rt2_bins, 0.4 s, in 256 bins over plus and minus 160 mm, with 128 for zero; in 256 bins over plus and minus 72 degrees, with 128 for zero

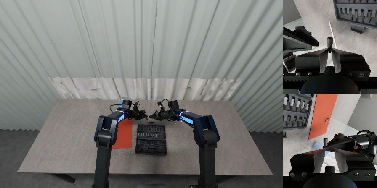R 454 -21 193, 17 87 -46, -31 49 81, 21. L 473 13 172, 16 -83 -54, 27 56 -79, 6. Camera -56 67 1016, 67 -2 -74, -3 -100 0

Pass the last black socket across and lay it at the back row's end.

0 130 50 147 128 128 128 187 125 85 90 163 133 134 255
